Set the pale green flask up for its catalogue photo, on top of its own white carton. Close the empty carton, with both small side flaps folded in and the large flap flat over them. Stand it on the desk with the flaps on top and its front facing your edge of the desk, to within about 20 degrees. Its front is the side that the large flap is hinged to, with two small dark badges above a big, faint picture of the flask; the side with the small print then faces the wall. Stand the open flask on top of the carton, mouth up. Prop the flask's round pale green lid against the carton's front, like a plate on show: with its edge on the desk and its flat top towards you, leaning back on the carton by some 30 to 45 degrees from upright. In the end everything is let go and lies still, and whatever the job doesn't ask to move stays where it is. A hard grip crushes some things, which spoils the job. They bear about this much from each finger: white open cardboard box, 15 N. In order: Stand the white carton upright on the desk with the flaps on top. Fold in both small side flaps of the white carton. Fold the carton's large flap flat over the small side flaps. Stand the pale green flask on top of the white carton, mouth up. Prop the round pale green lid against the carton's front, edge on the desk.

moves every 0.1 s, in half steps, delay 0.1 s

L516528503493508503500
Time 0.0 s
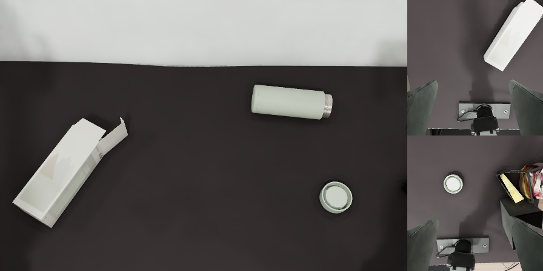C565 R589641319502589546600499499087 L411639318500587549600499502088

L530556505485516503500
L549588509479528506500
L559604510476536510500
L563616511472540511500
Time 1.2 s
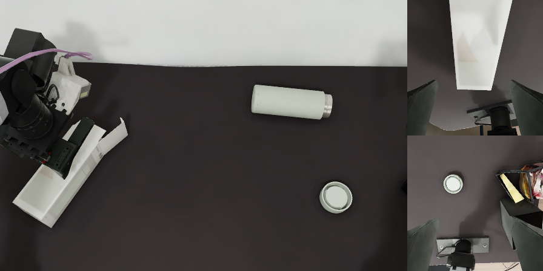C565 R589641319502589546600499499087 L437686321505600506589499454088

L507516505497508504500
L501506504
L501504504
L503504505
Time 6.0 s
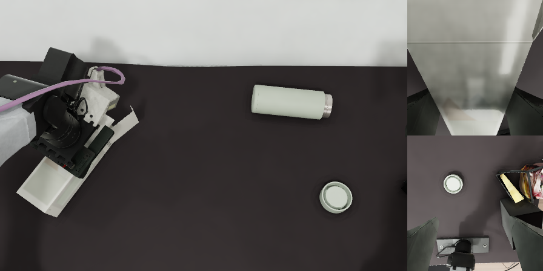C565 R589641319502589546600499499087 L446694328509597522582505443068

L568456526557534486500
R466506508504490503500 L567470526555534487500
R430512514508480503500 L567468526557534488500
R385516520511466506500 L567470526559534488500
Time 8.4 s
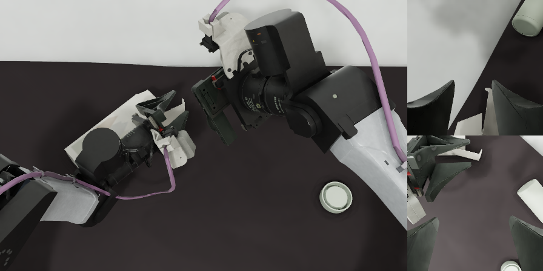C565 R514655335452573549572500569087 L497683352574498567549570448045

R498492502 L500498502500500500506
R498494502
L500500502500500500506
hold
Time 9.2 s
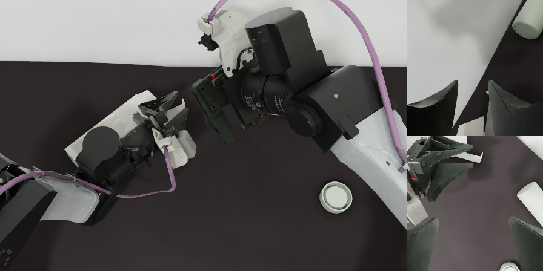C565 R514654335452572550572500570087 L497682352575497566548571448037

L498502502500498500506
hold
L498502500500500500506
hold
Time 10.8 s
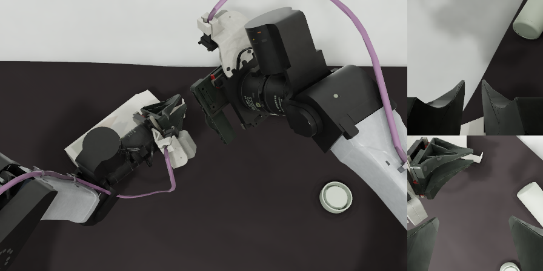C565 R514654335452572550571500570087 L497682352575497566548571449020

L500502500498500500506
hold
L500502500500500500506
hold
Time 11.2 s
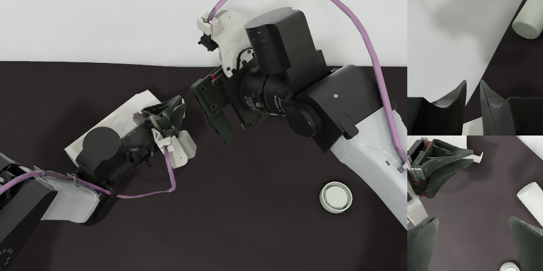C565 R514654335452572550571500570087 L497682352575497566548571449016

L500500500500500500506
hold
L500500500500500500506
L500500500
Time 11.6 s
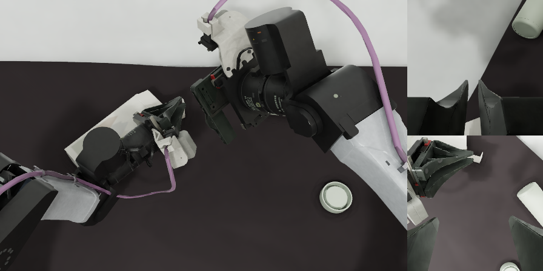C565 R514654335452572550571500570087 L497683352575497566548571448012

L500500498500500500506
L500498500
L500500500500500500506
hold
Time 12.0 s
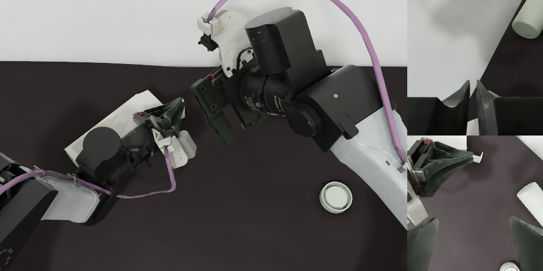C565 R514654335452572550571500570087 L497683352575497566548571448008

L500500500500500500506
hold
L500500500500500500506
L500500500
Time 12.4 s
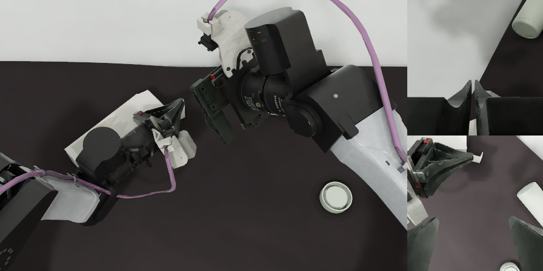C565 R514654335452572550571500570087 L497683352575497566548571448003

L500500500500500500506
hold
L500500500500500500506
hold
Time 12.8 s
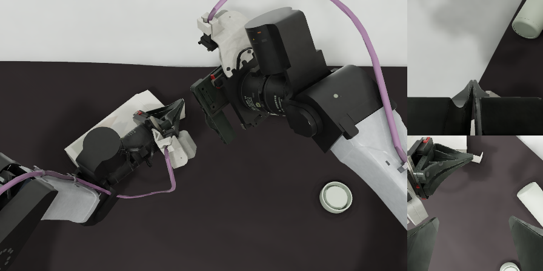C565 R514654335452572550571500570087 L497683352575497566548571448000

L479496494487494506522
L457494490474490510522
L432470484465482512540
L415444485465476512531
L408448490461472513540
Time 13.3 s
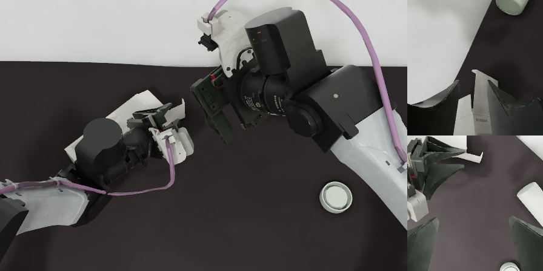C565 R514654335452572550571500570087 L492688348571522567542563435041

L418452496461472515524
L434448509463472514524
L445440515467472513513
L456448519465470512510
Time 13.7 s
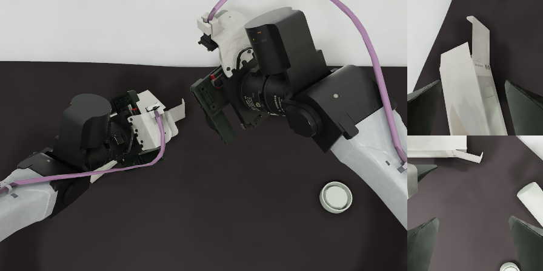C565 R514654335452572550571500570087 L478689343555555563543546422081

L462458518465470514500
L470468523463470516500
L468490521458470519500
L468500519456468521500
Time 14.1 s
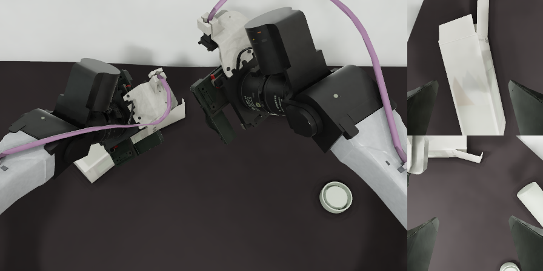C565 R514654335452572550571500570087 L471687342539578550548529417087

L470498519458468521500
L472496521458468521500
L472498521458470521500
L474500522462472518500
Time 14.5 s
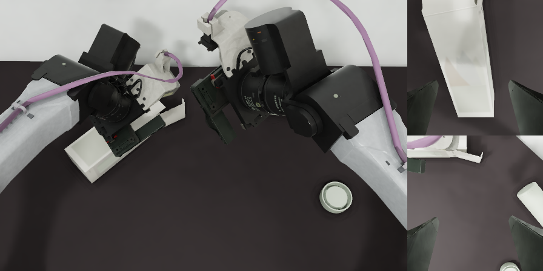C565 R514654335452572550571500570087 L467689341519595525556510418087

L478502521469474515500
L482500519478480512500
L487498518484484509500
L491496517495488505500
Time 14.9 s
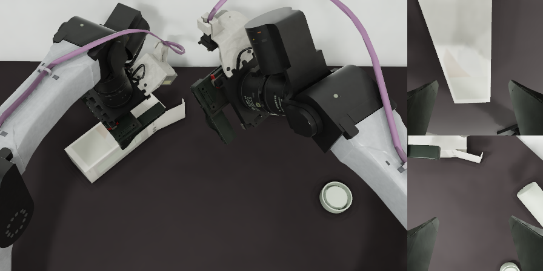C565 R514654335452572550571500570087 L464690341507600504564499423087

L493494515502492500500
L494492511
L494492511
L494492511
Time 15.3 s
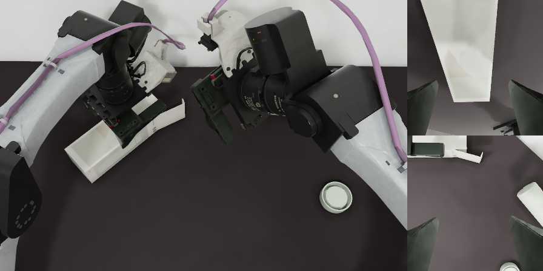C565 R514654335452572550571500570087 L463691341506600502567498425087

L494492511
L494492509
L497496506
L499496504
hold
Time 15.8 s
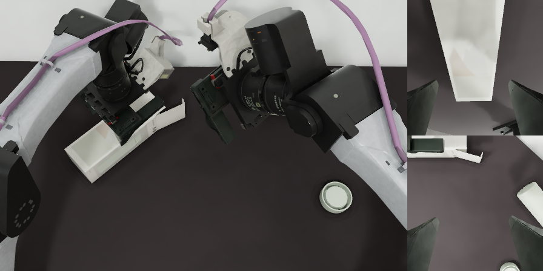C565 R514654335452572550571500570087 L463690343506600504568498426087

hold
hold
hold
L495524495498498502500
L491546492
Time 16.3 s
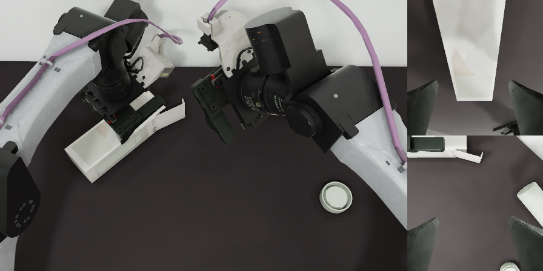C565 R514654335451572550571500570087 L463690343507600505568499426087

L492564488
L491562482493498503500
L496548487495498503500
L496542487493498503500
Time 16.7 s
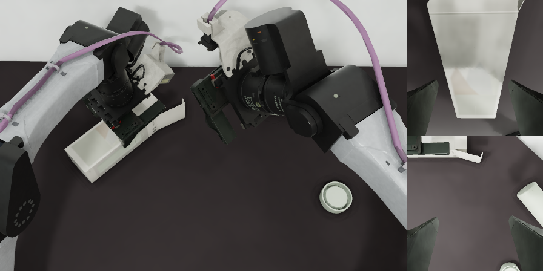C565 R514654335451572550571500570087 L463698344507600506568500427087

L495534485493500503500
L497538485493500503500
L495540485491500503500
L497540485491500503500
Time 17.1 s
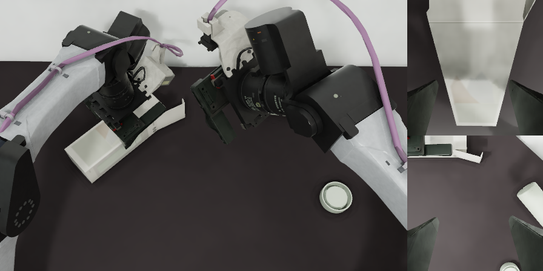C565 R514654335451572550571500570087 L463700345507599507569500427087

L497542485491500503500
L497542485491500503500
L495540483491500505500
L495534483491500505500
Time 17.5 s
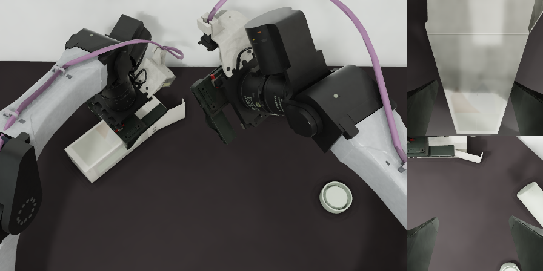C565 R514654335451572550571500570087 L464703346507599507569500427087

L495530481491500503500
L495526483493500503500
L495524481493500503500
L495522481491500503500
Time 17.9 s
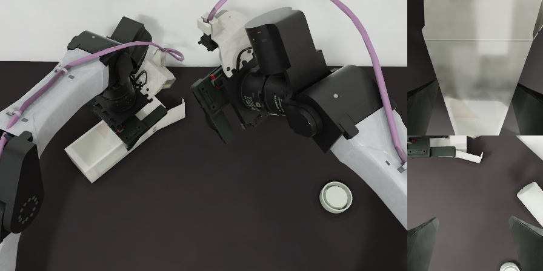C565 R514654335451572550571500570087 L464704346507600507569500428087

L495520481491502503500
L497516485493502503500
L498512489
L499508494
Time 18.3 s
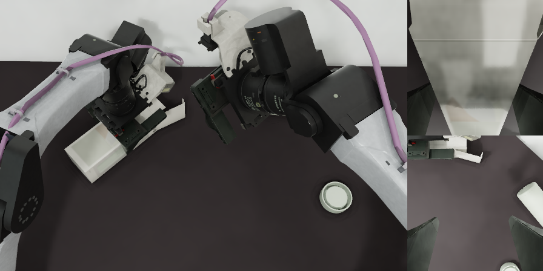C565 R514654335451572550571500570087 L463706344506600505569499428087

L501504496
hold
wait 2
L500500498500500500495
L500500498500500500495
